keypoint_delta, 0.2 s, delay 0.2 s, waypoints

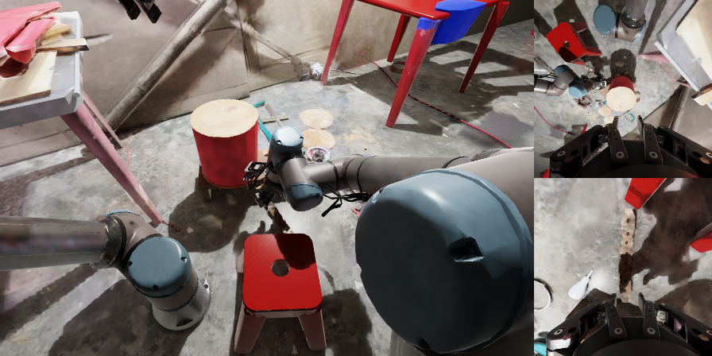R 17 679 524, -11 98 16, -84 0 -55, 47. L -216 131 520, 19 88 43, -91 0 41, 40. Camera 733, 0 73 68, 100 0 0

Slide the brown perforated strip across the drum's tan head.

R503505497496500497504500502 L500500500504500498496500502
